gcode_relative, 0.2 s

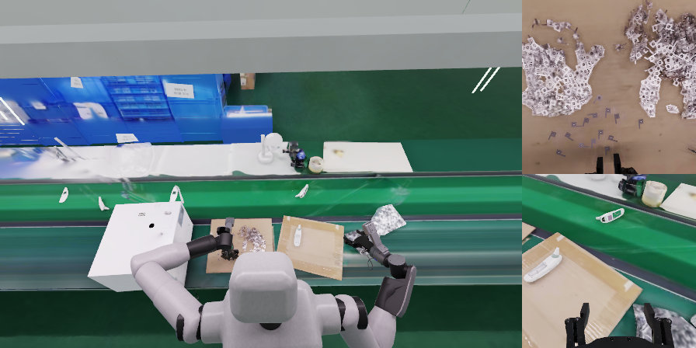R 365 -433 173, 77 29 -57, 38 -93 3, 70. L 337 174 37, 1 -1 -100, -6 -100 1, 13. Camera -108 16 1240, 64 -2 -77, -5 -100 -2

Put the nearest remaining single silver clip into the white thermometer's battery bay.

T2 G91 G1 X-0.3 Y0.7 Z-5.3 A0.0 B0.0 C0.8 S12.8
